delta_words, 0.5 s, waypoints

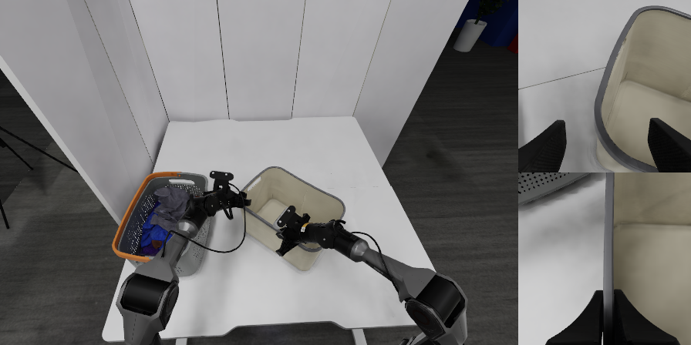R 76 772 435, -50 76 42, 61 -4 79, 6. L -81 719 561, 34 64 69, 93 -14 -33, 60. Camera 968, 0 73 68, 100 0 0

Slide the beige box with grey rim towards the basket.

R left 3 down 8 near 7 tipnear 2 close 6 L right 5 down 6 away 15 tipaway 1 tipright 1 close 2
